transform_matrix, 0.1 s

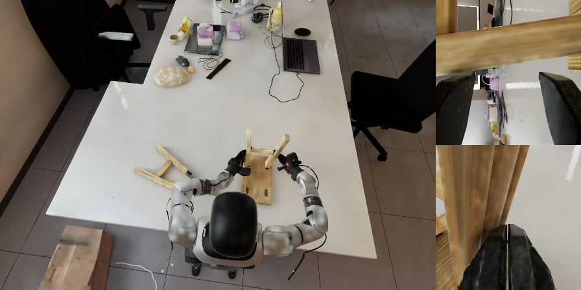R 400 -207 110, 79 54 -28, 56 -83 -2, 0. L 400 -55 90, 86 -49 -15, -17 -1 -98, 39. Camera -146 40 1057, 52 3 -86, 9 -100 3
right matrix: 0.242 0.561 0.792 0.400 0.144 -0.828 0.542 -0.207 0.960 -0.017 -0.281 0.110; gripper: 0.000
left matrix: -0.482 -0.173 0.859 0.400 -0.871 -0.005 -0.490 -0.055 0.090 -0.985 -0.149 0.090; gripper: 0.039

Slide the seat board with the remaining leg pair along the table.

right matrix: 0.187 0.670 0.719 0.397 0.129 -0.742 0.658 -0.185 0.974 -0.030 -0.226 0.119
left matrix: -0.554 -0.162 0.816 0.382 -0.823 -0.038 -0.567 -0.088 0.123 -0.986 -0.112 0.101; gripper: 0.040
